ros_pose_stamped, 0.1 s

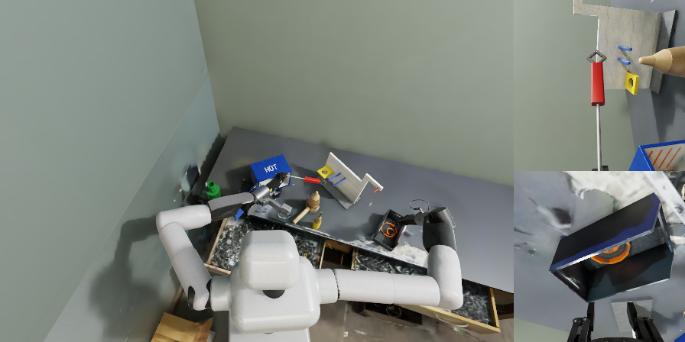R 318 -640 133, 40 14 -90, -34 94 0, 40. L 528 -114 264, 66 -72 -20, -16 14 -98, 5. Camera -161 42 1340, 56 -2 -83, -6 -100 -2
right_pose: {position: {x: 0.3182, y: -0.6400, z: 0.1330}, orientation: {x: -0.169, y: 0.961, z: 0.036, w: 0.215}}
right_gripper: {position: 0.0399}
left_pose: {position: {x: 0.5284, y: -0.1142, z: 0.2638}, orientation: {x: -0.289, y: 0.720, z: -0.590, w: 0.222}}
left_gripper: {position: 0.0050}

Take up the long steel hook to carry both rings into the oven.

right_pose: {position: {x: 0.3182, y: -0.6399, z: 0.1329}, orientation: {x: -0.169, y: 0.961, z: 0.036, w: 0.216}}
right_gripper: {position: 0.0403}
left_pose: {position: {x: 0.4613, y: -0.1440, z: 0.2756}, orientation: {x: -0.205, y: 0.707, z: -0.649, w: 0.192}}
left_gripper: {position: 0.0000}
